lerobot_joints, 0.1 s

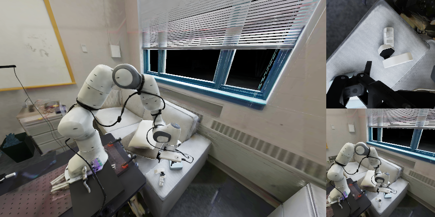R joints -27 35 -9 -131 5 157 -79, 366 -289 279, -15 3 -99, -62 78 11, 87. Camera -26 -617 996, 65 62 -44, 71 -70 4
{"j1.pos": -26.9, "j2.pos": 35.1, "j3.pos": -8.8, "j4.pos": -131.2, "j5.pos": 5.2, "j6.pos": 157.4, "j7.pos": -79.2, "grip.pos": 100}

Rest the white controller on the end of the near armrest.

{"j1.pos": -27.0, "j2.pos": 34.3, "j3.pos": -8.8, "j4.pos": -132.1, "j5.pos": 4.8, "j6.pos": 158.1, "j7.pos": -79.2, "grip.pos": 100}
